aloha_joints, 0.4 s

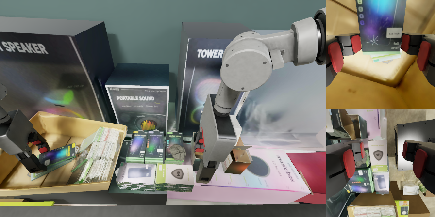R joints 35 91 143 87 132 -62 -18, 407 -162 259, 0 0 -100, -99 13 0, 106. L joints -132 -46 125 -74 -56 97 54, 520 629 73, -4 -2 -100, -93 -37 5, 84. Torso joints 553. Base. Camera 133 1 803, 74 -2 -67, -1 -100 2
[-2.302, -0.795, 2.176, -1.287, -0.973, 1.701, 0.943, 0.79, 0.602, 1.595, 2.495, 1.510, 2.309, -1.079, -0.318, 1.00, 0.553, 0.000, 0.000, 0.000]

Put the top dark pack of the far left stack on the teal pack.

[-2.261, -0.766, 2.161, -1.355, -0.974, 1.696, 0.897, 0.66, 0.602, 1.595, 2.495, 1.510, 2.309, -1.079, -0.318, 1.00, 0.553, 0.000, 0.000, 0.000]
